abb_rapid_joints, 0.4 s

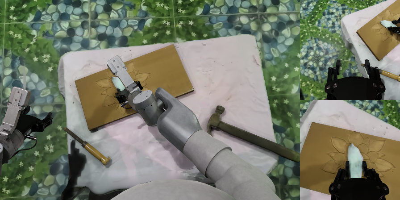R joints 31 -7 -59 -37 35 29 -11, 478 86 38, 47 30 -83, 54 -84 0, 32. L joints 22 60 12 -105 -50 27 -1, 376 332 166, 61 -21 -77, -33 -94 0, 60. Camera 127 17 1298, 24 -1 -97, -4 -100 0
T_ROB_R: MoveAbsJ [31.5,-7.4,-58.6,-37.3,35.5,29.1,-10.5], vmax, fine, tool0;
T_ROB_R: g_MoveTo 31.9;
T_ROB_L: MoveAbsJ [22.4,59.8,11.7,-104.7,-49.6,27.3,-0.9], vmax, fine, tool0;
T_ROB_L: g_MoveTo 59.7;

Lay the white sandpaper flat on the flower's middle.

T_ROB_R: MoveAbsJ [31.6,-7.4,-58.6,-37.0,35.4,29.0,-10.4], vmax, fine, tool0;
T_ROB_R: g_MoveTo 50.0;
T_ROB_L: g_MoveTo 59.8;
